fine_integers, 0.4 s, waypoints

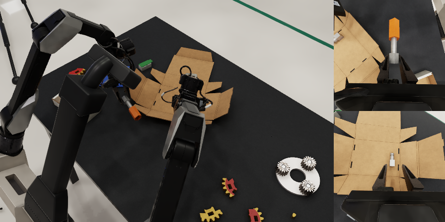R 523 4 70, 66 35 -67, 53 -84 8, 41. L 335 157 104, -15 -66 -74, -98 22 1, 22. Camera -106 -516 964, 45 47 -76, 72 -69 0
52266,392,7000,-26105,-8076,-11982,4114,33454,15714,10374,15649,-19403,5932,2195

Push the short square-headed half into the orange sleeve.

52624,917,4606,-26327,-8405,-12192,4172,33454,15714,10374,15649,-19403,5932,0
